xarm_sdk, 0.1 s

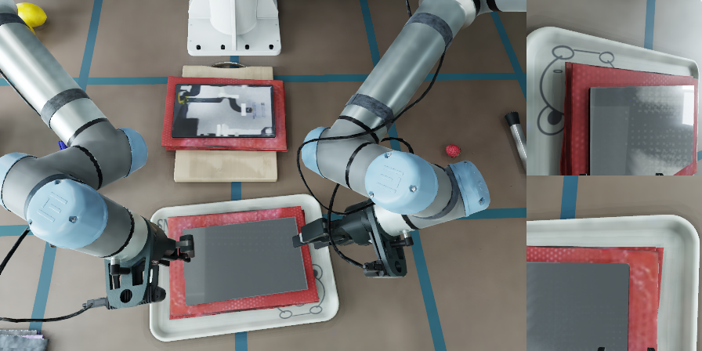R 693 -122 80, -2 26 -96, 7 -96 -26, 40. L 676 131 90, 4 -64 -76, 5 -76 64, 60. Camera 850 2 799, -41 7 -91, 6 100 5
right.set_servo_cartesian([692.6, -122.5, 80.1, -164.7, 0.0, 4.0])
right.set_gripper_position(391)
left.set_servo_cartesian([676.1, 131.4, 89.8, 139.8, 0.2, 3.7])
left.set_gripper_position(587)

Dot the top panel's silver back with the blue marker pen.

right.set_servo_cartesian([689.1, -127.1, 87.4, -165.1, 0.1, 4.0])
right.set_gripper_position(390)
left.set_servo_cartesian([672.8, 136.1, 97.1, 140.1, 0.3, 3.8])
left.set_gripper_position(582)
